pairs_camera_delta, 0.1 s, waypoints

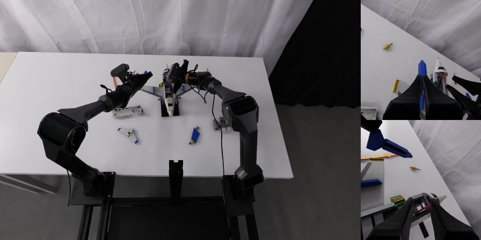R -53 -218 995, -71 -25 66, 38 -92 5, 27. L -179 -193 927, 14 -49 86, 85 -39 -35, 3. Camera 918, 2 -49 -87

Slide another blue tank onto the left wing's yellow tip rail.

R: position x=+0 y=-4 z=+4 rotation rx=+0.3 ry=+0.9 rz=+1.1 grip=+1 | L: position x=-27 y=-1 z=+14 rotation rx=+3.1 ry=-12.5 rz=+4.1 grip=-3
